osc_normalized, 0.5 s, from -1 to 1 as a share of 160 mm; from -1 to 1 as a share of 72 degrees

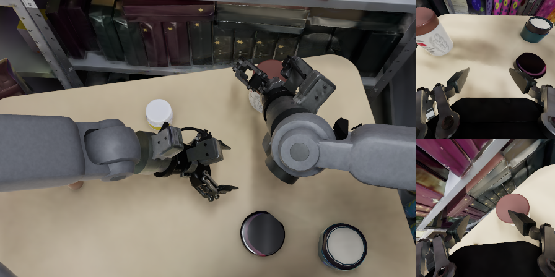R 564 43 164, 77 25 -59, -12 -84 -52, 88. L 374 66 65, 22 -71 -67, -95 -30 1, 88. Camera 97 78 928, 36 5 -93, 14 -99 0

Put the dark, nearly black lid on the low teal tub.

[-0.020, 0.049, 0.112, 0.127, -0.140, -0.057, -1.00, -0.425, -0.005, -0.060, 0.101, 0.032, 0.012, -1.00]
